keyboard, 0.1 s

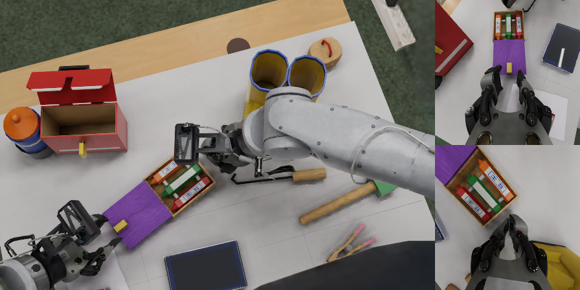R -12 1022 262, -50 86 1, 1 0 100, 0. L -194 993 111, 63 59 51, 63 0 -77, 30. Camera 1048, 0 96 27, 100 0 0

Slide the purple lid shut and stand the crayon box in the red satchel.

R> a2 r1 s1 L> d2 f3 w2 k1 x1
